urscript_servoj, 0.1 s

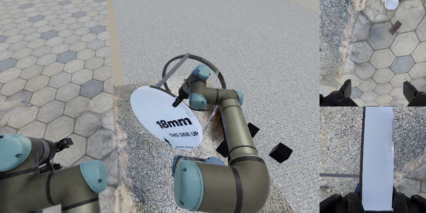R joints 49 -114 123 -110 -71 -62, 413 -315 574, 33 14 -93, -41 91 -1, 47. L joints 73 -127 113 -103 -81 -14, 372 318 727, 48 2 -88, 0 100 2, 88. Camera -69 118 1321, 53 -34 -77, -54 -84 0
servoj([0.8600, -1.9981, 2.1516, -1.9125, -1.2437, -1.0894]) # right
rq_move(119) # right
servoj([1.2691, -2.2152, 1.9667, -1.8048, -1.4166, -0.2491]) # left
rq_move(0) # left

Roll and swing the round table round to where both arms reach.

servoj([0.8816, -1.9805, 2.1409, -1.9211, -1.2507, -1.0680]) # right
rq_move(237) # right
